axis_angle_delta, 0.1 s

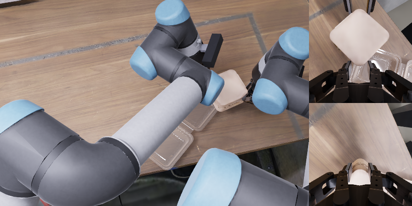R 426 -384 130, 9 13 -99, -83 56 0, 32. L 499 -275 123, -23 -34 -91, -83 55 0, 32. Camera 7 -4 1138, 41 -10 -91, -23 -97 0

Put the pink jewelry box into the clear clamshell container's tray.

right position: 0.9 2.2 0.0; rotation: 0.08 -0.08 0.99 6.5; gripper: 3.2
left position: -0.7 2.0 0.6; rotation: -0.11 0.00 0.99 5.7; gripper: 3.2
